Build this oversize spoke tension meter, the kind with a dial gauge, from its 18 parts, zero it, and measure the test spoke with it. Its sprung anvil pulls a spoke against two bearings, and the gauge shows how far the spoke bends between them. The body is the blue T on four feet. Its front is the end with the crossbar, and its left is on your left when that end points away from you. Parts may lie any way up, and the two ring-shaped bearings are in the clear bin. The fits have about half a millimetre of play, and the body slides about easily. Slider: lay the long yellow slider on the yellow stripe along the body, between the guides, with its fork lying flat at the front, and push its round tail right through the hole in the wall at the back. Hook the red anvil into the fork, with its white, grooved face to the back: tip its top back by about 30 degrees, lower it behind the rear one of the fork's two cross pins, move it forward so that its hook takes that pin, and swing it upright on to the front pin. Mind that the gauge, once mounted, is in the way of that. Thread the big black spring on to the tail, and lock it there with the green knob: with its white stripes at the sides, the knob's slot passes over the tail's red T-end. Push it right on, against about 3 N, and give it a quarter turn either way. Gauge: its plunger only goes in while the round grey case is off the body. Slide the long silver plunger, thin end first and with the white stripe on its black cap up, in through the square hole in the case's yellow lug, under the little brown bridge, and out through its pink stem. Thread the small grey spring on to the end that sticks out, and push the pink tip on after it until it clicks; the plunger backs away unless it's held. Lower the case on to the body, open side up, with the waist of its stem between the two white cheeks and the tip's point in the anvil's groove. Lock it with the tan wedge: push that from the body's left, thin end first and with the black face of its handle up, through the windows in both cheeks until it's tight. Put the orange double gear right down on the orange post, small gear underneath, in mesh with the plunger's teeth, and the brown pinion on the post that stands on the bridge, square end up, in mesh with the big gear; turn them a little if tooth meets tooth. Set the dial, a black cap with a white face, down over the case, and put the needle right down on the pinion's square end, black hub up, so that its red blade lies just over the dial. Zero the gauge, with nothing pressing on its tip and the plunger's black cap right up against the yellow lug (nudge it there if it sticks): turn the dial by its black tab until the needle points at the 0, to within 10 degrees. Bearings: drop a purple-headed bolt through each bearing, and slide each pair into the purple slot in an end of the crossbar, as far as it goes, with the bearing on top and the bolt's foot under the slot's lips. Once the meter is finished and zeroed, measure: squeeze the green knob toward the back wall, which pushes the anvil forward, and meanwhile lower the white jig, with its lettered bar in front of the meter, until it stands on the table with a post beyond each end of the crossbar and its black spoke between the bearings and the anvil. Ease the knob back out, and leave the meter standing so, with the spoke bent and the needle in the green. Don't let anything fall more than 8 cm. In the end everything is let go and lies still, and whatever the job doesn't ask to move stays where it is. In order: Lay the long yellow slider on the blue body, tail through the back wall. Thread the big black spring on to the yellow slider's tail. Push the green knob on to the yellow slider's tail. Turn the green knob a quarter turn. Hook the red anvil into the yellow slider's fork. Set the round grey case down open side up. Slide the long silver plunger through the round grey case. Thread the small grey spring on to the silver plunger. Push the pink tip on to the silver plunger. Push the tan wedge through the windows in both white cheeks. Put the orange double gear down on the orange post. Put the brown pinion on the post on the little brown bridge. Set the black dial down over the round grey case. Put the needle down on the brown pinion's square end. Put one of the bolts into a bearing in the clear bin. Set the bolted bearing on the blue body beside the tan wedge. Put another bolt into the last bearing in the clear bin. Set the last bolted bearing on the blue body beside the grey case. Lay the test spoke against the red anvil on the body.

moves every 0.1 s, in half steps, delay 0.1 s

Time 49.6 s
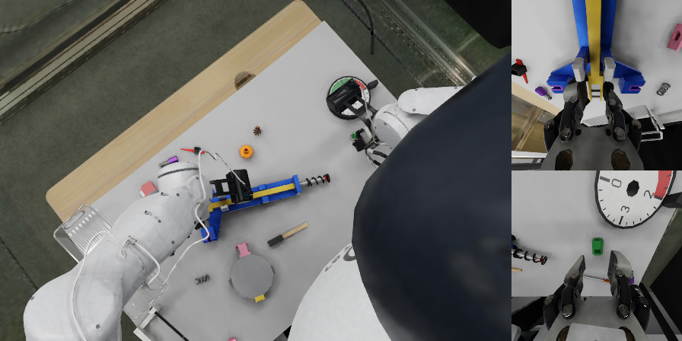C579 R561757320490598514578499563042e638661299 L469762279502600500525500403025e447640230

Re503506490
hold
hold
hold
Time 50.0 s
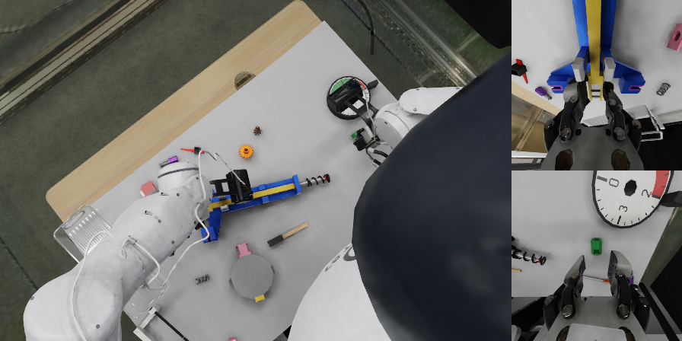C579 R561757320490598514578499563042e638662298 L469762279502600500525500403025e447640230

hold
R498516499
R497530500500502500500
R499530502
R496522505
R496518505
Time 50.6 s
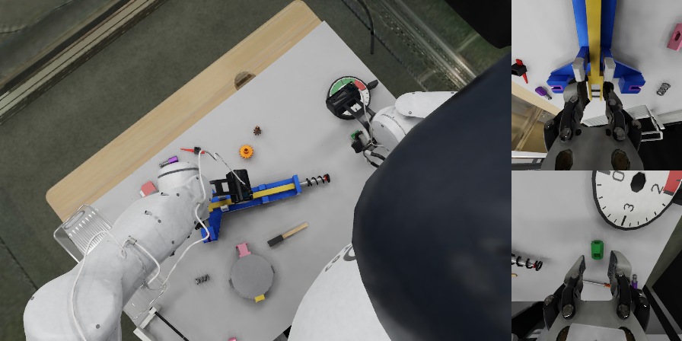C579 R561762319490598514578499562042e636664296 L469762279502600500525500403025e447640230

R496516505
R499516504
R499514504
R498514503e493512487
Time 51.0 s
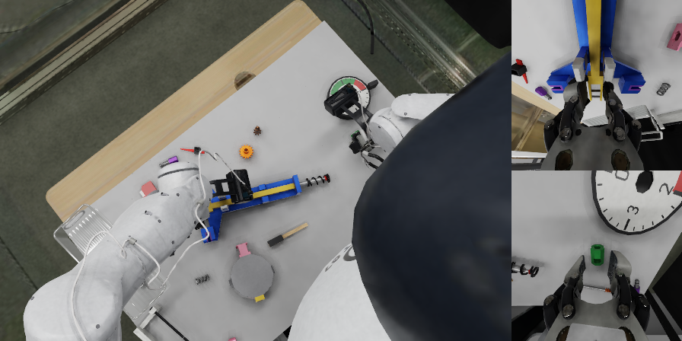C579 R560766320490598514578499562042e635666295 L469762279502600500525500403025e447640230

R498512503e493512487
R502506501
hold
hold
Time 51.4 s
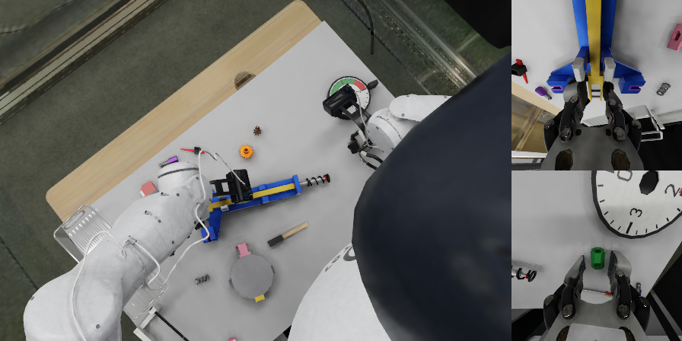C579 R560767320490598514578499562042e634668294 L469762279502600500525500403025e447640230

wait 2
R502502501500500500460
R500502500500500500460
R500500500500502500472
R500500500500502500478
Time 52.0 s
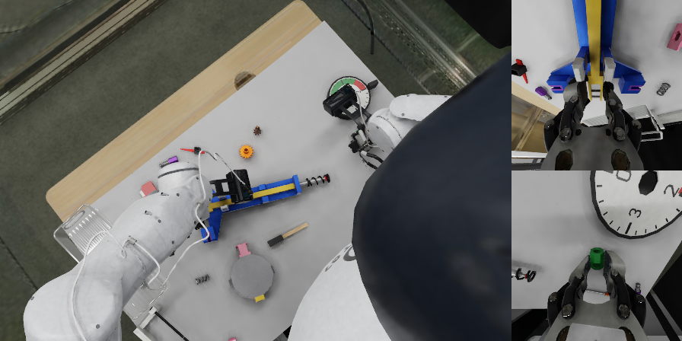C579 R560767320490598514578499562023e634668294 L469762279502600500525500403025e447640230

R500500500500500500478
R500500497500500500478
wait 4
R500476500
R500450500
R495454496500490500490
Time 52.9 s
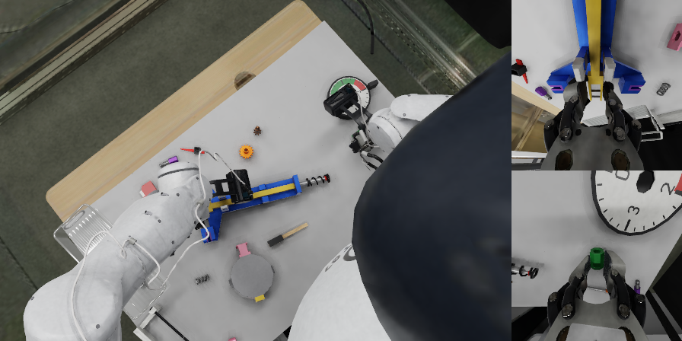C579 R560762320490598514579499562023e635666295 L469762279502600500525500403025e447640230

R491470488498480499490
R488488483498472499490
R483498482500466500490
R486504479498464499490
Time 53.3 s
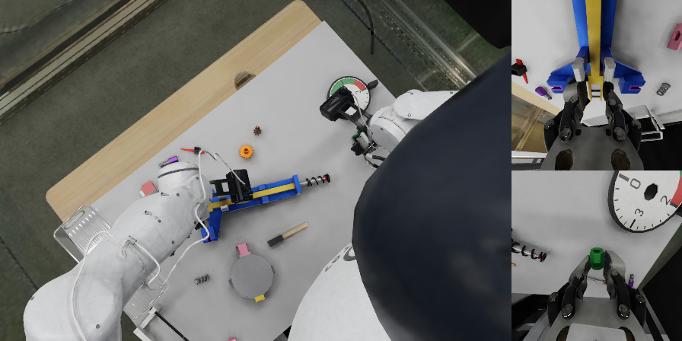C579 R558759316488599511565499576023e636664298 L469762279502600500525500403025e447640230

R486504479498464499490
R487504480501464498490
R487506480501464498490
R486504479498464499490
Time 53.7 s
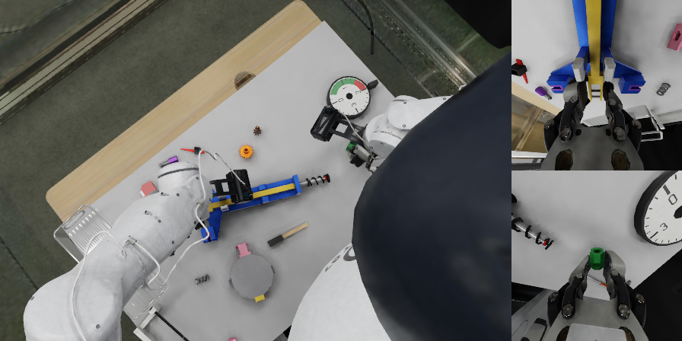C579 R555760311487599507542499591023e634663300 L469762279502600500525500403025e447640230

R486504479500466500490
R485504481500466500490
R484506478499464502490
R485504481500464503490
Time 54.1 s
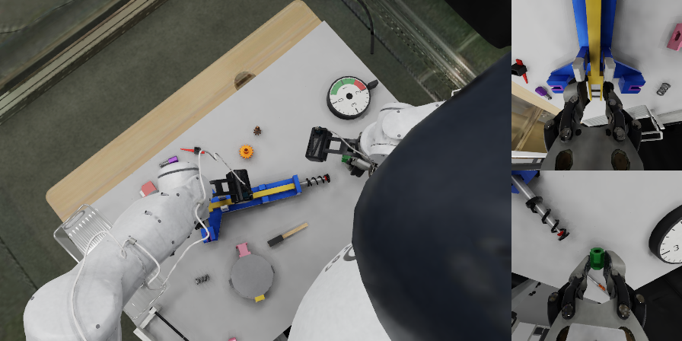C579 R553761306485599502517500599023e632664302 L469762279502600500525500403025e447640230

R486504479500464503490
R485504481502468501490
R487504485502474501490e491508498
R490502487499478502490
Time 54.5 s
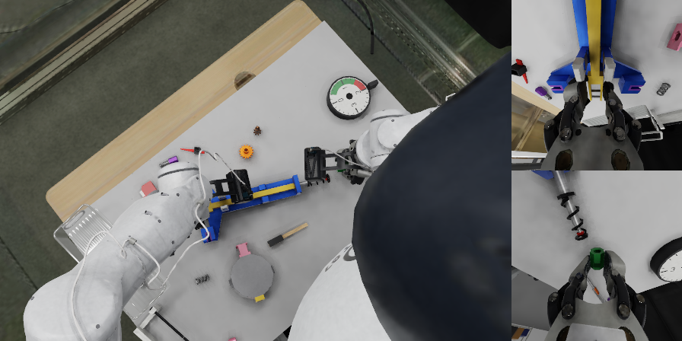C579 R550762301484599499493500600023e630664303 L469762279502600500525500403025e447640230

R495502494500490500490
R494502495502490501490
R492502491499484502490
R492502491499482502490
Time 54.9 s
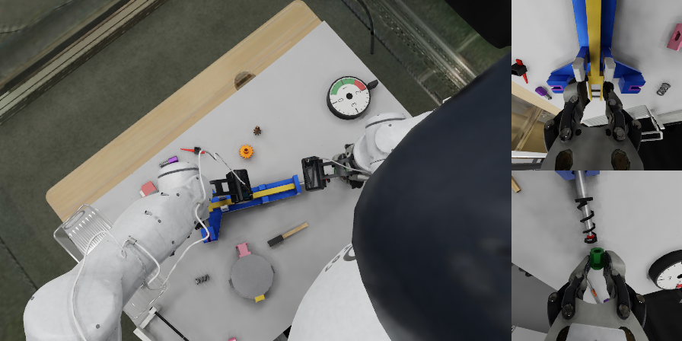C579 R549763299483599497482500598023e630665303 L469762279502600500525500403025e447640230

R490502493502482501490
R494502495502490501490
hold
hold
